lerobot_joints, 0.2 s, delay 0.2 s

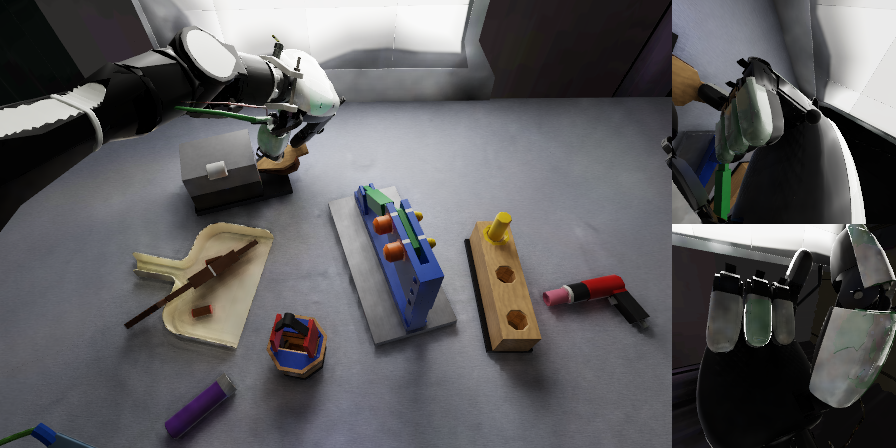R joints -82 -48 64 26 87 49, 408 -247 292, 15 54 83, -99 8 13, 23, tips 47 96 69, 48 48 72, 23 73 8, 36 71 -7, 49 71 -22. L joints 18 -93 116 125 -23 -35, 612 114 64, -15 3 -99, 71 -69 -13, 20, tips 28 -97 75, 28 -48 77, 18 -73 13, 35 -70 1, 50 -70 -13. Camera 166 30 500, 57 2 -82, -2 -100 -4
{"right_j1.pos": -81.9, "right_j2.pos": -48.3, "right_j3.pos": 64.5, "right_j4.pos": 25.9, "right_j5.pos": 87.1, "right_j6.pos": 48.9, "right_grip.pos": 24, "right_thumb_x.pos": 47.0, "right_thumb_y.pos": 96.1, "right_thumb_z.pos": 69.0, "right_index_x.pos": 47.6, "right_index_y.pos": 47.6, "right_index_z.pos": 71.6, "right_middle_x.pos": 23.2, "right_middle_y.pos": 72.7, "right_middle_z.pos": 8.4, "right_ring_x.pos": 36.3, "right_ring_y.pos": 71.4, "right_ring_z.pos": -7.3, "right_little_x.pos": 49.0, "right_little_y.pos": 71.2, "right_little_z.pos": -21.7, "left_j1.pos": 18.0, "left_j2.pos": -93.4, "left_j3.pos": 115.7, "left_j4.pos": 125.4, "left_j5.pos": -23.3, "left_j6.pos": -35.4, "left_grip.pos": 21, "left_thumb_x.pos": 28.0, "left_thumb_y.pos": -96.6, "left_thumb_z.pos": 75.0, "left_index_x.pos": 27.7, "left_index_y.pos": -48.4, "left_index_z.pos": 77.1, "left_middle_x.pos": 17.8, "left_middle_y.pos": -73.2, "left_middle_z.pos": 12.6, "left_ring_x.pos": 34.7, "left_ring_y.pos": -70.1, "left_ring_z.pos": 1.2, "left_little_x.pos": 50.4, "left_little_y.pos": -70.4, "left_little_z.pos": -13.2}

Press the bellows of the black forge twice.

{"right_j1.pos": -81.9, "right_j2.pos": -48.3, "right_j3.pos": 64.5, "right_j4.pos": 25.9, "right_j5.pos": 87.1, "right_j6.pos": 48.9, "right_grip.pos": 29, "right_thumb_x.pos": 47.0, "right_thumb_y.pos": 95.2, "right_thumb_z.pos": 68.8, "right_index_x.pos": 47.6, "right_index_y.pos": 47.8, "right_index_z.pos": 71.5, "right_middle_x.pos": 23.2, "right_middle_y.pos": 72.7, "right_middle_z.pos": 8.4, "right_ring_x.pos": 36.3, "right_ring_y.pos": 71.4, "right_ring_z.pos": -7.3, "right_little_x.pos": 49.0, "right_little_y.pos": 71.2, "right_little_z.pos": -21.7, "left_j1.pos": 8.2, "left_j2.pos": -84.4, "left_j3.pos": 104.8, "left_j4.pos": 140.1, "left_j5.pos": -30.0, "left_j6.pos": -47.5, "left_grip.pos": 29, "left_thumb_x.pos": 27.9, "left_thumb_y.pos": -97.0, "left_thumb_z.pos": 75.1, "left_index_x.pos": 27.7, "left_index_y.pos": -47.8, "left_index_z.pos": 77.3, "left_middle_x.pos": 17.8, "left_middle_y.pos": -73.2, "left_middle_z.pos": 12.6, "left_ring_x.pos": 34.7, "left_ring_y.pos": -70.1, "left_ring_z.pos": 1.2, "left_little_x.pos": 50.4, "left_little_y.pos": -70.4, "left_little_z.pos": -13.2}
